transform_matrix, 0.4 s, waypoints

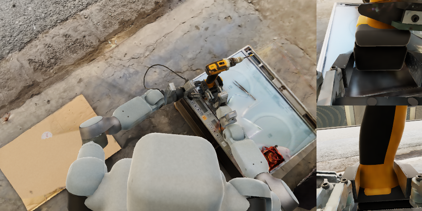R 571 -193 266, 91 42 -1, 42 -91 -2, 44. L 554 -189 212, 40 -88 -26, -89 -44 10, 61. Camera -5 30 1480, 33 1 -94, 8 -100 1
right matrix: 0.015 0.420 0.907 0.571 -0.017 -0.907 0.420 -0.193 1.000 -0.022 -0.007 0.266; gripper: 0.044
left matrix: 0.200 -0.892 0.404 0.554 -0.191 -0.441 -0.877 -0.189 0.961 0.099 -0.259 0.212; gripper: 0.061

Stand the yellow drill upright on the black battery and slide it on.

right matrix: 0.022 0.417 0.909 0.575 -0.010 -0.909 0.417 -0.201 1.000 -0.019 -0.016 0.264; gripper: 0.000
left matrix: 0.198 -0.895 0.400 0.553 -0.197 -0.436 -0.878 -0.187 0.960 0.095 -0.263 0.209; gripper: 0.022
